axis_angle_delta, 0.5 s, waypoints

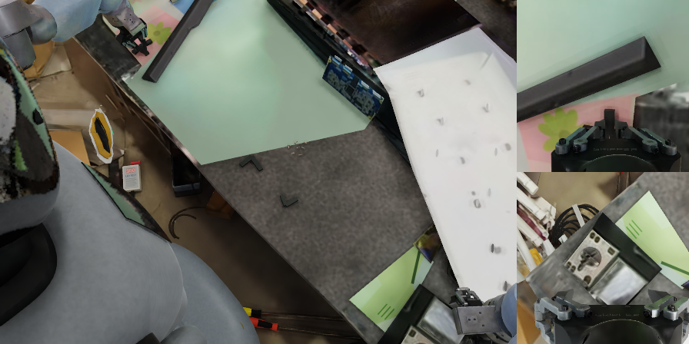R 459 -420 141, 0 0 -100, 62 78 0, 103. L 430 689 13, 18 11 -98, -98 -2 -19, 15. Camera 105 -222 1100, 27 31 -91, 76 -65 0

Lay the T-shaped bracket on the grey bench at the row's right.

right position: 0.0 0.0 0.0; rotation: -0.36 0.09 -0.93 0.1; gripper: 10.3
left position: 0.0 -1.4 6.6; rotation: 0.22 -0.03 -0.98 1.4; gripper: 0.0
